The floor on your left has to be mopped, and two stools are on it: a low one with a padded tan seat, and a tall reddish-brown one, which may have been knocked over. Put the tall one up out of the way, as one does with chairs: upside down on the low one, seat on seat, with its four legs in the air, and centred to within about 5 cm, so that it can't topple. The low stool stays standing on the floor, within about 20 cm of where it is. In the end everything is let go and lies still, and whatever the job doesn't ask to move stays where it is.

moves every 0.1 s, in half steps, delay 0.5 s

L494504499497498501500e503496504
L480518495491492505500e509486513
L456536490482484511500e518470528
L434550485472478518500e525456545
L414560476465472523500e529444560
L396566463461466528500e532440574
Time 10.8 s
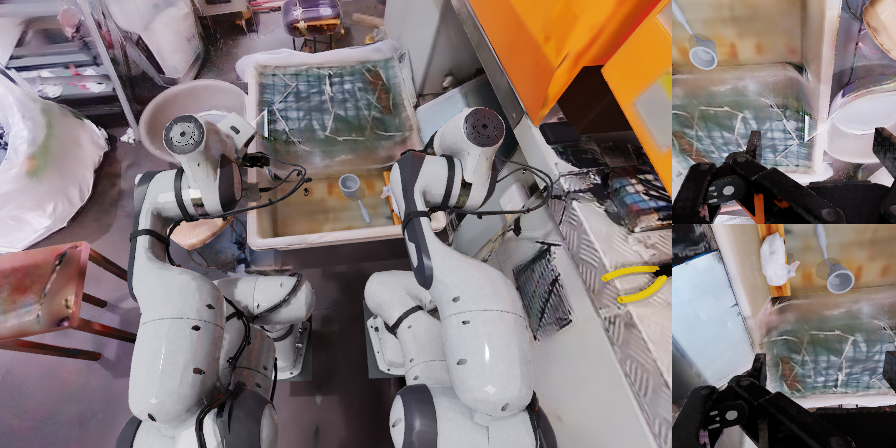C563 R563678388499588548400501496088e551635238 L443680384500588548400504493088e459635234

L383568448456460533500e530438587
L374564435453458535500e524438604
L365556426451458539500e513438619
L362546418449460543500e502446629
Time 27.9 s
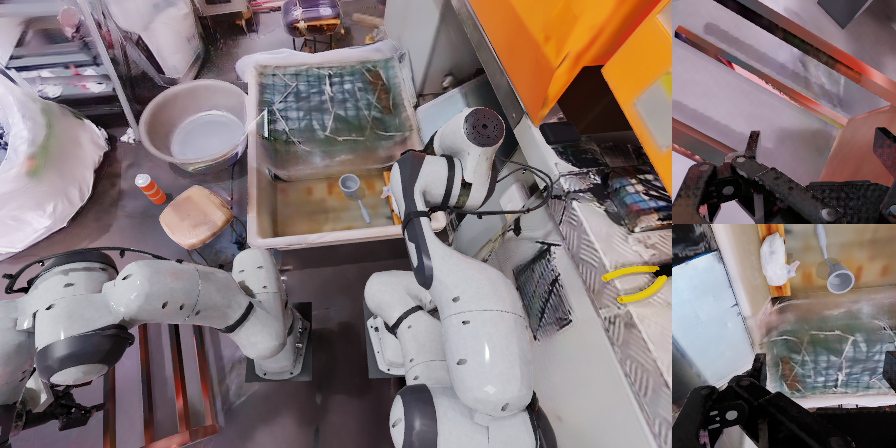C563 R563678388499588548400501496088e551635238 L344756250547583528576477440088e402635277

L503508570489468490500
L505510569489468490500
L510512569489468490500
L510514569488468492500
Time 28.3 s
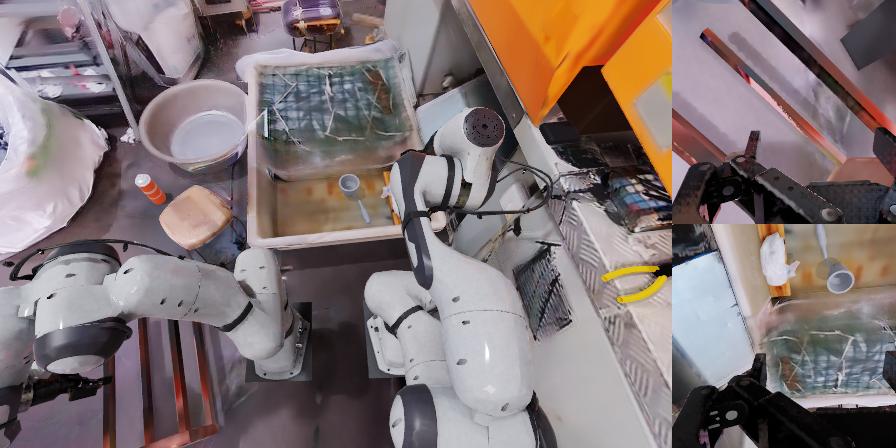C563 R563678388499588548400501496088e551635238 L343757263548581533584467458088e402634281

L513516568487470494500
L515516567489470495500
L517518563489470495500
L518520561489472495500
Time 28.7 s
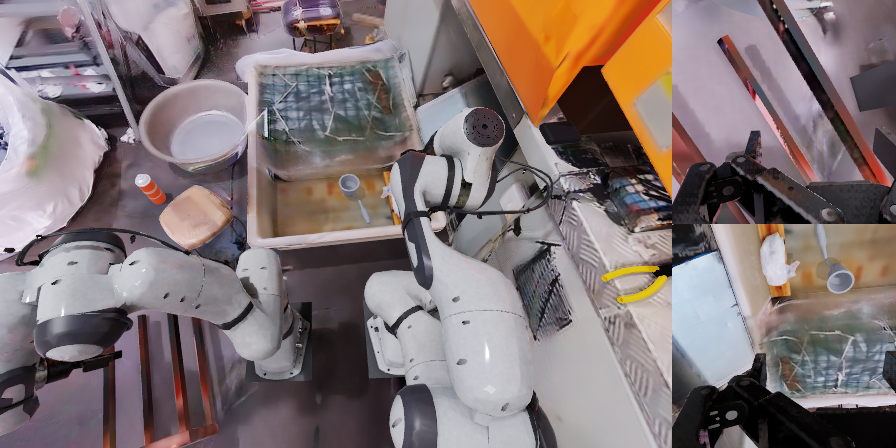C563 R563678388499588548400501496088e551635238 L344759277546581537589457482088e403632285

L518522557491476496500
L517520548493482497500
L513516535495486497500
L507506519497492501500
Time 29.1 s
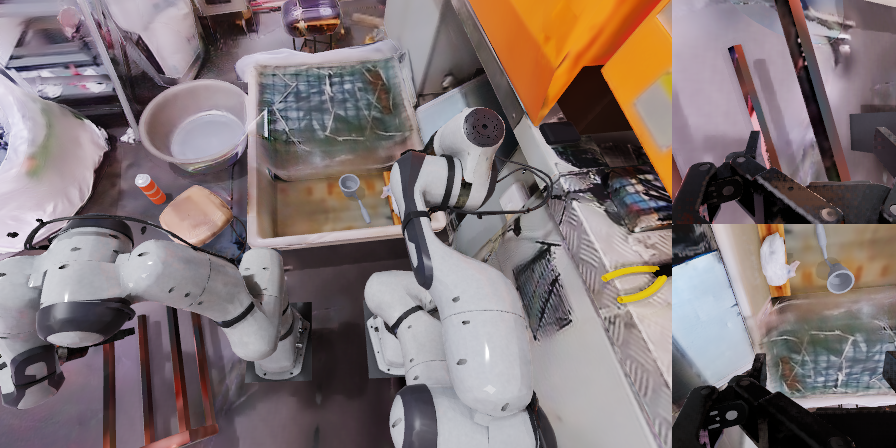C563 R563678388499588548400501496088e551635238 L347763290542582540587452506088e405629290

L505506518499496502500
L508508517500496500500
L506510520
L503510517500496500500
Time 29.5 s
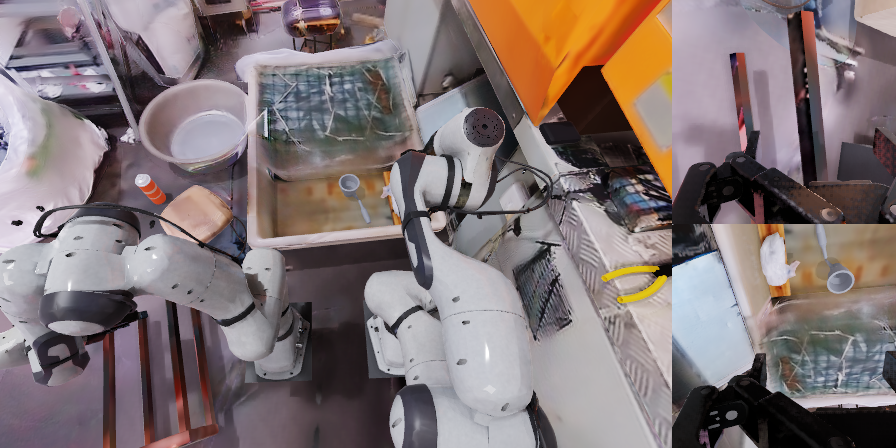C563 R563678388499588548400501496088e551635238 L351767301539583540583449523088e407627294

L503508512
L503508512
L502508514500498500500
L502510514
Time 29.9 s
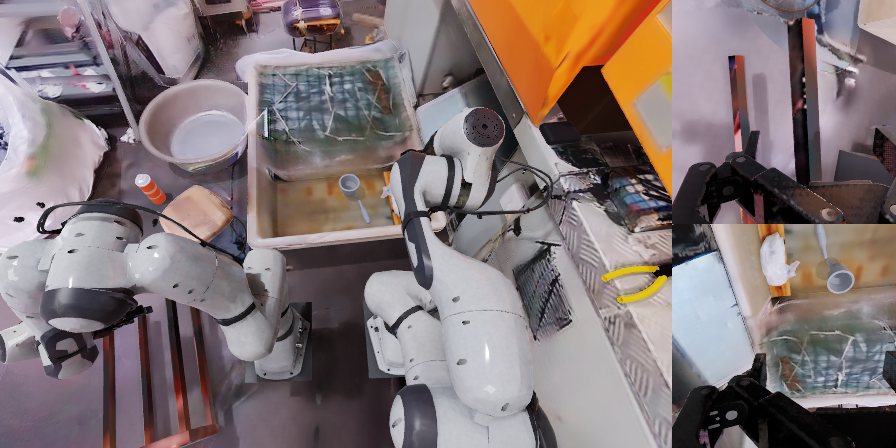C563 R563678388499588548400501496088e551635238 L352769304538583540582450526088e408627295

L501506507
hold
hold
hold
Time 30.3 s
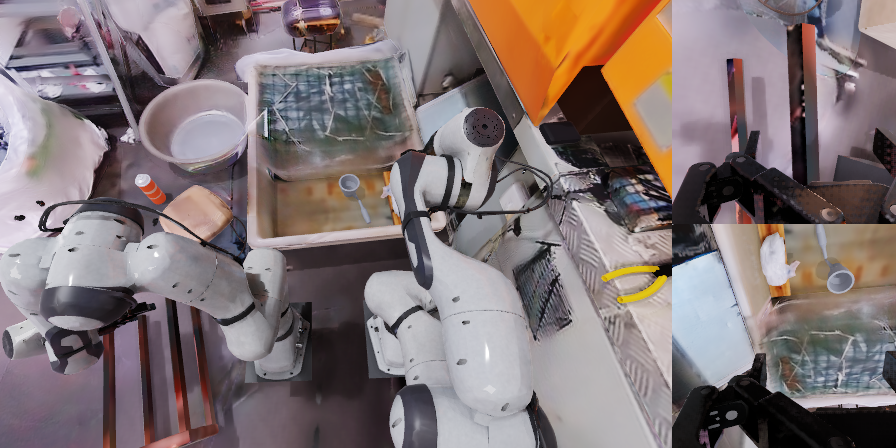C563 R563678388499588548400501496088e551635238 L353771306538583541582449528088e408627296

hold
L508522511
L519546522
L523566526
